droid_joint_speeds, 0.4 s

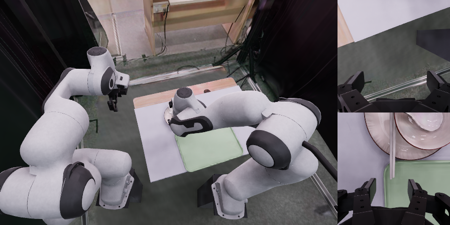R joints 36 -4 9 -152 2 148 -20, 301 -14 144, 0 0 -100, 31 -95 0, 45. L joints 0 -41 1 -154 -1 111 45, 319 312 318, -4 -2 -100, -100 -2 4, 85. Camera -183 33 1122, 50 2 -86, 7 -100 2

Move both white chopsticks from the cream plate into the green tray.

[0.01, 0.01, 0.00, 0.00, 0.01, 0.02, -0.02, 0.47, 0.00, 0.00, 0.00, 0.00, 0.00, 0.00, 0.00, 0.00]
